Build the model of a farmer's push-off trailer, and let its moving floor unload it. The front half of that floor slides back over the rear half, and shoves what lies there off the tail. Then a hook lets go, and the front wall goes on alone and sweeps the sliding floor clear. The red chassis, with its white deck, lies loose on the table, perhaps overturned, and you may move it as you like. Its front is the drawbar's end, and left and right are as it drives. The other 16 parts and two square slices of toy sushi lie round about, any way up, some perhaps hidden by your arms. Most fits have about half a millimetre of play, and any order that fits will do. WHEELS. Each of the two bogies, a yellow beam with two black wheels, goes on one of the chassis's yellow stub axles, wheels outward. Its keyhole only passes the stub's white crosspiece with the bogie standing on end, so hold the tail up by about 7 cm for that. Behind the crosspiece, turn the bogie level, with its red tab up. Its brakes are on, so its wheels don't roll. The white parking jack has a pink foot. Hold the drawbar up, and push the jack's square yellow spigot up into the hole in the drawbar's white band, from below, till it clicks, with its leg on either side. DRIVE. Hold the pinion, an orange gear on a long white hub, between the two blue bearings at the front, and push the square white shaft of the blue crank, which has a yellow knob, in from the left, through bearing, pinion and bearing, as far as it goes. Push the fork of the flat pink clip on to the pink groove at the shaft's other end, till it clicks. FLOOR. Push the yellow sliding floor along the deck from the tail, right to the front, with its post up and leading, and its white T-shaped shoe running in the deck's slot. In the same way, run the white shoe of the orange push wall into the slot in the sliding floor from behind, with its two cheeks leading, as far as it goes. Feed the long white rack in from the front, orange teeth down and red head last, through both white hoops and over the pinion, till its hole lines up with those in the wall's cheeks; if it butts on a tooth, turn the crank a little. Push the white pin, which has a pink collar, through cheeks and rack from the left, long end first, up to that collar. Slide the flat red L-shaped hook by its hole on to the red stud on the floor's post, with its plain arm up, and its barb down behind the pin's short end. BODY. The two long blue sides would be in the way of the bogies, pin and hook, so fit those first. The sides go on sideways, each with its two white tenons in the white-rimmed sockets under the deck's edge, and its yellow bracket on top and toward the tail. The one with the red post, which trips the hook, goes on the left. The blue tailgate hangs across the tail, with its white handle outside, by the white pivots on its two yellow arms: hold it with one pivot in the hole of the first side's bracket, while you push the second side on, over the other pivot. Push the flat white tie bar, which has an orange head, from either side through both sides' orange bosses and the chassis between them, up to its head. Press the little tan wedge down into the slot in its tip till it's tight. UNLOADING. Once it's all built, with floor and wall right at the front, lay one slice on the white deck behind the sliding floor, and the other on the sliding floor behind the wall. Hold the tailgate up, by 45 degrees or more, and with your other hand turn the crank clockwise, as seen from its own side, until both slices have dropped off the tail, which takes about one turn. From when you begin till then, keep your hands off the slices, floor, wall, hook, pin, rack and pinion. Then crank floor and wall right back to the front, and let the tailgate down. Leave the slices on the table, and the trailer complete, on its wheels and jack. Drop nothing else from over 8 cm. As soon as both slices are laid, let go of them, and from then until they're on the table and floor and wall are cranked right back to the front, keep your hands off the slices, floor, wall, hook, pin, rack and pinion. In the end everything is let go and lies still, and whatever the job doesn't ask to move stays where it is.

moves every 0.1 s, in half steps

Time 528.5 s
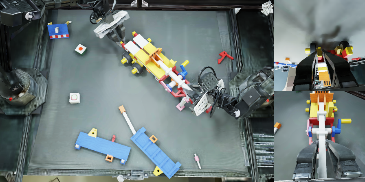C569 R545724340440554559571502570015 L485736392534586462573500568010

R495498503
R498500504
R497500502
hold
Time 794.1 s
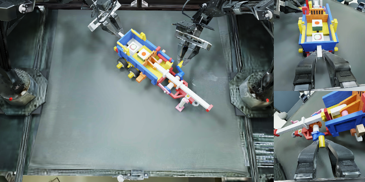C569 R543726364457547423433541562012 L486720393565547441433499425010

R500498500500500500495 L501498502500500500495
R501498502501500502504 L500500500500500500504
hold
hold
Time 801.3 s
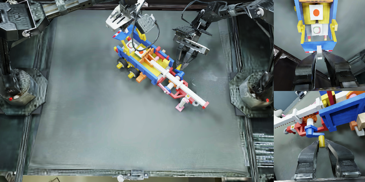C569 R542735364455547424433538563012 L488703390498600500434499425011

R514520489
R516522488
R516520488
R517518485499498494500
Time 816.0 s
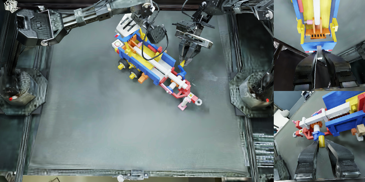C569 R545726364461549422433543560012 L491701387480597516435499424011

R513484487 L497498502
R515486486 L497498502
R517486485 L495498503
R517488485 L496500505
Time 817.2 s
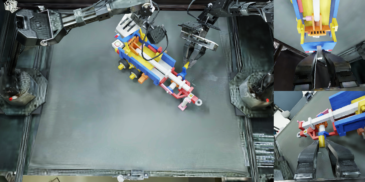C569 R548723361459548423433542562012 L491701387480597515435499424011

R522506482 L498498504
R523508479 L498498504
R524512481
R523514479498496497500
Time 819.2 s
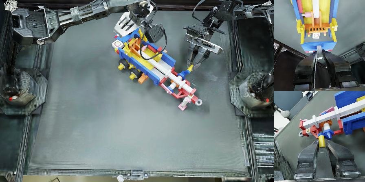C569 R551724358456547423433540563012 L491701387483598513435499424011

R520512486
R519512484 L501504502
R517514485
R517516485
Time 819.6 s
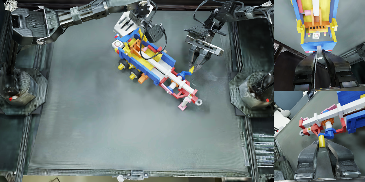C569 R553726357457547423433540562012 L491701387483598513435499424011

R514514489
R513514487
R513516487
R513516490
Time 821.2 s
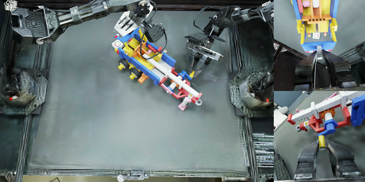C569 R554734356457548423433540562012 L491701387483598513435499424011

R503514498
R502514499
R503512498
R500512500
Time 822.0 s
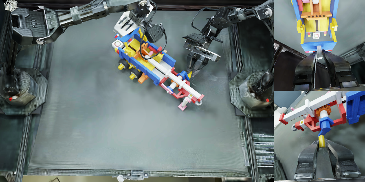C569 R553737357457547423433540562012 L491701387483598513435499424011

R498510504
R498510504
R494510506
R496510505
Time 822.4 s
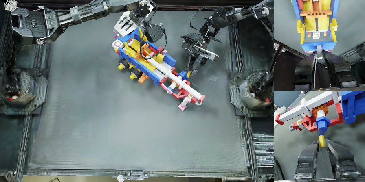C569 R552738358457547423433541562012 L491701387483598513435499424011

R496508505
R494506506
R496506505
R493504504
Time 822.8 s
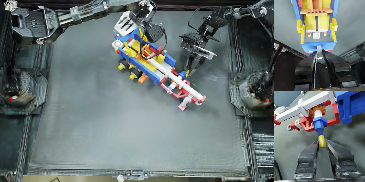C569 R550738359457547423433540562012 L491701387483598513435499424011

R492504507
R494502506
R492502507
R491500508
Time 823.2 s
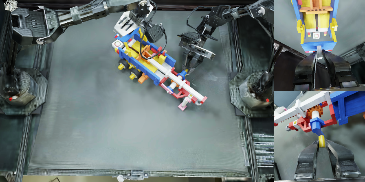C569 R549739360458547423433541562012 L491701387483598513435499424011

R492500507
R492498507
R491496508
R492496507
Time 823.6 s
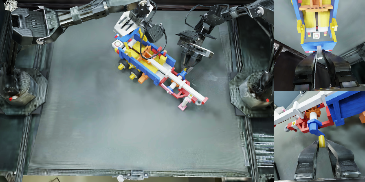C569 R548738361458548423433541562012 L491701387483598513435499424011

R491494508
R491492508
R492492507
R494490506
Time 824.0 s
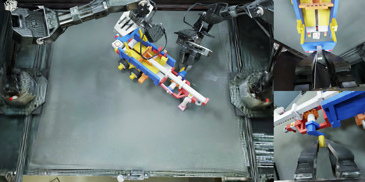C569 R546737363458548423433540562012 L491701387483598513435499424011

R491488505
R493488504
R494486506
R494484506
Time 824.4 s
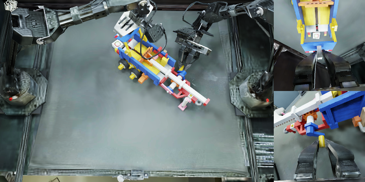C569 R545736364458548423433541562012 L491701387483598513435499424011

R495484503
R496482505
R495480503
R495478503
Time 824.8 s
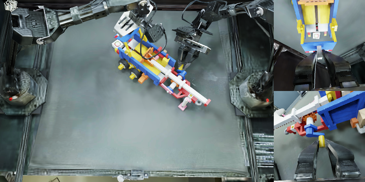C569 R544735364458548423433542562012 L491701387483598513435499424011

R497476502
R498474501
R497474499
R499474498
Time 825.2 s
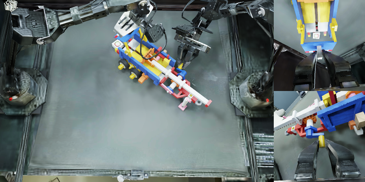C569 R544734365458548423434541562012 L491701387483598513435499424011

R501472497
R502474496
R503474493
R505474492
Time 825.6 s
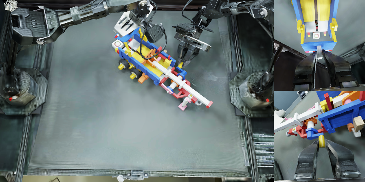C569 R544731365457548424434541563012 L491701387483598513435499424011

R505476492
R508476490
R510476489
R510478489
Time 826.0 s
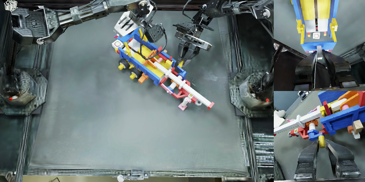C569 R544729365457548424433540563012 L491701387483598513435499424011

R512480488
R513480487
R513482487
R516484484
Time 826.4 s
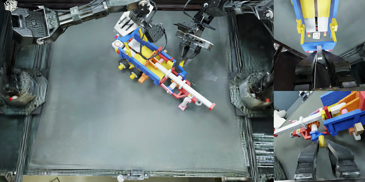C569 R544727364457548424433540563012 L491701387483598513435499424011

R518484483
R517486485
R513490487
R513492487
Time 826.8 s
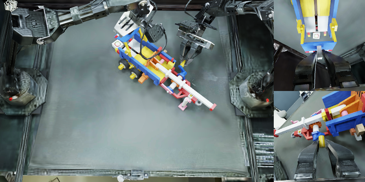C569 R545726364457548424433539563012 L491701387483598513435499424011

R512492488
R512494488
R512492488
R511494491
R507496491
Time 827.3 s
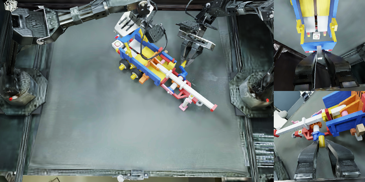C569 R546725363457548424433540563012 L491701386484598513435499424011

R506496494 L497500502
R504498495 L497500502
R504496495 L497498502
R502498496 L497500502
R504498495 L497500502
R504498495 L497500502
R504498495
R502498496 L497496502
R502498496
R502498496
R502496496
R502498496
R502498496
R502498496
R504496495
R502498496 L496504505492500491507
R502498496 L492508510484500481500
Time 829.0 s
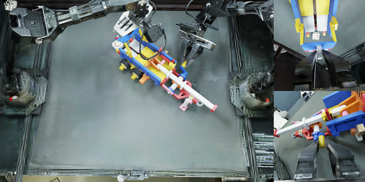C569 R546725363457548423433540563012 L490703387485598510435498424011

R505498497 L493512509478502476500
R505498497 L493508509478500471500
R503498498 L495510508478500471500
R502498496 L495512508478500471500
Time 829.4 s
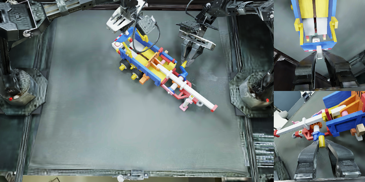C569 R546725363457548423433540563012 L488705388500600496434497425011

R502498496 L495510508478500471500
R503500498 L497510507478500471500
L497510507478500471500
R503498498 L500510507478500471500
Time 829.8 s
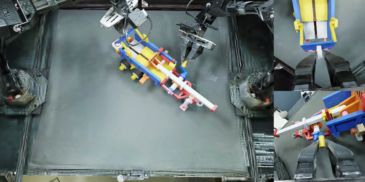C569 R546725363457548423433540563012 L487709389515597483433497425011

R503498498 L500510507478498471500
R503500498 L500510507478498471500
R503500498 L500512507478498471500
R503498498 L500512507478498471500
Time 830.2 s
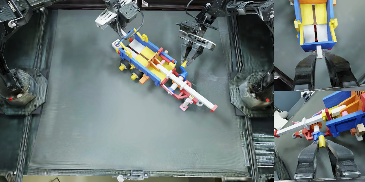C569 R546725363457548423433540563012 L486712390530590469433497426011

L501512506478498471500
R503500498 L502514508478496471500
R503500498 L502516508478496471500
R503500498 L504516507478496471500
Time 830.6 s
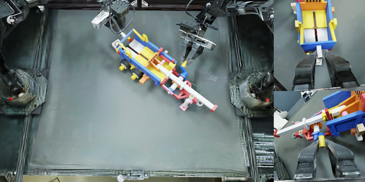C569 R546725363457548423433540563012 L486714390544579458432499426011

R503500498 L504518507478496476500
R505500497 L506522506480496479500
R502500496 L506524506481496483500
R503500498 L508524505481496483500
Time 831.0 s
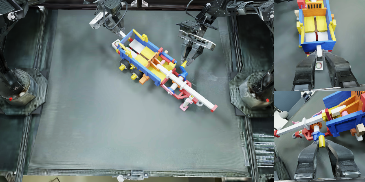C569 R546725363457548423433540562012 L486715390554568451432501426011

R503502498 L507526503481498483500
R503500498 L507526503482498485500
L505520504488496491500
R503500498 L505516501493496497500
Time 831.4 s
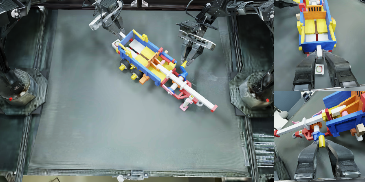C569 R546725363457548423433540562012 L487717390559560447433501426011

L505516501
L505516504
L505514504
L505514504
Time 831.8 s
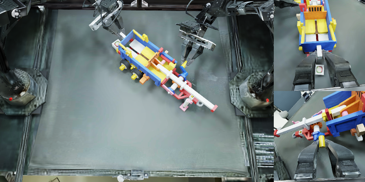C569 R546725363457548423433540562012 L487717390560560447433501426011

L504512502
L501510502
L500506500
hold
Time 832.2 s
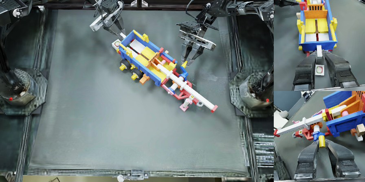C569 R546725363457548423433541562012 L487718391560559446434500425011

hold
hold
R502498499500500500514 L500500500500500500514
R502498499500500500510 L500500500500502500510
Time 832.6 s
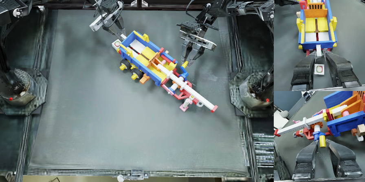C569 R547725362458548423433541562019 L487719391560560447434500425018

R498498501501500502505 L502500499499502498505
R495500503 L508496493
R497502502 L508494490
R495502503 L508494493
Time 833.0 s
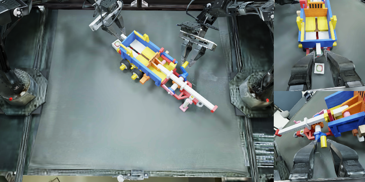C569 R547725362458547423433541562022 L486719392560559447434499425021

R497502502 L506496494
L505496497
L503496498
L503496501
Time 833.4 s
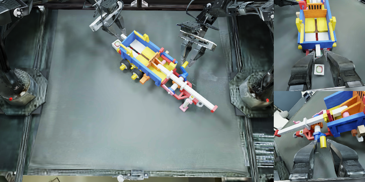C569 R547725362457548423433541562022 L487719391560559446433500425021

L503496501
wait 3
R504496507 L494492506
R508492514 L486486511
R514484527 L478478522
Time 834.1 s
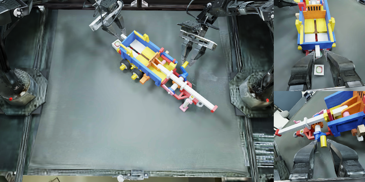C569 R547724363458547423432540562022 L486718391559559445432499426021

R517478536 L470470532
R517464529503506498500 L461460512502490503500
R515452517507512496500 L456454489503482505500
R510438497512516497500 L453456460504478507500
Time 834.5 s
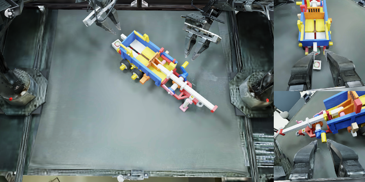C569 R550718367455550426436540565022 L481711392562560449437500423021

R510434482514520496500 L451462445503476510500
R508448481512518497500 L460476452501480509500
R507452477511520496500 L461478446502480508500
R506452471513522495500 L458476441502478511500
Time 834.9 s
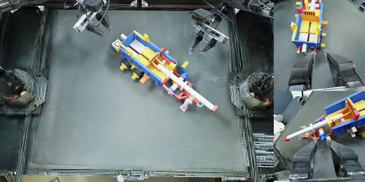C569 R551708364448557436445535576022 L474705383565564458448498415021

R505448469515522494500 L456474438502476511500
R505452465515520494500 L457476435502476511500
R505458465513520495500 L455478436502476511500
R505460469513520495500 L454478434503476512500
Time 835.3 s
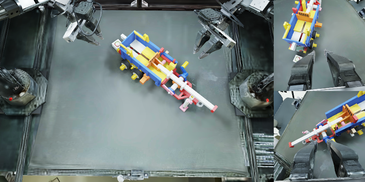C569 R552699359443564449457529586022 L467698372567568469461497408021

R505474476510514497500 L466488455502484508500
R503478477510514497500 L467490457503482510500
R503476475510518494500 L461488454502478511500
R503470470513520495500 L457482440503476512500
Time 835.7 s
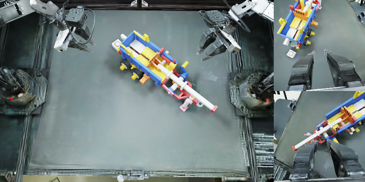C569 R553694355439569460467524591022 L461693363567571478473496404021

R501480478511514496500 L467492457503484510500
R504482479511516496500 L468492458505484509500
R503480475512520493500 L464490459502478511500
R504478472515520494500 L464486452503480510500
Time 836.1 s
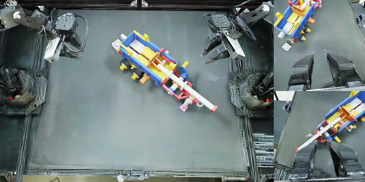C569 R554690350438574473478517596022 L455689354565574486484496401021

R502480473515518494500 L470490457506484510500
R499480479516520495500 L474494469505486509500
R497480483514516496500 L482496478505488509500
R495480487513512499500 L487494487506490506500
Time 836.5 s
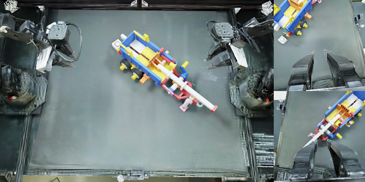C569 R556688345440578485489511599022 L450687346562578492493496400021

R494484494509508499500 L494492494505492504500
R492486495509510499500 L497494495504494502500
R493488497509512499500 L499494498504492502500
R492486491510508501500 L500496496504494502500
